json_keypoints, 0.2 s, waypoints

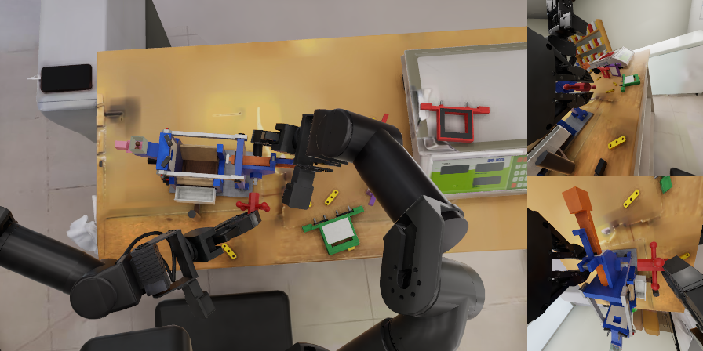R 501 -196 131, 32 48 -82, 11 84 53, 20. L 326 -165 127, 41 -74 -54, 8 62 -78, 22. Camera 206 -187 1113, 21 -1 -98, -6 -100 0
{"right": {"points": [463.0, -253.5, 229.6, 498.9, -213.0, 120.6, 503.5, -179.3, 142.1]}, "left": {"points": [277.2, -76.5, 192.0, 328.0, -152.0, 111.1, 324.8, -177.7, 143.8]}}

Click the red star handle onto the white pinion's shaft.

{"right": {"points": [460.4, -252.4, 229.7, 497.1, -203.5, 126.0, 499.4, -186.7, 136.7]}, "left": {"points": [277.2, -76.5, 192.2, 327.1, -158.6, 119.7, 325.6, -171.0, 135.4]}}
